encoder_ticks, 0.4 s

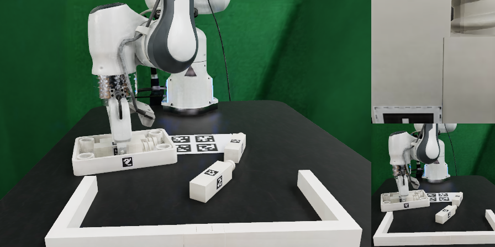R joints -6 25 -13 -149 44 172 63, 351 -189 32, -1 0 -100, 98 18 -1, 57. Camera 1018 -99 274, -95 8 -29, 9 100 -2
1985,2333,1896,351,2547,4004,2762,57

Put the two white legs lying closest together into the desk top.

1991,2328,1889,349,2542,4000,2767,72
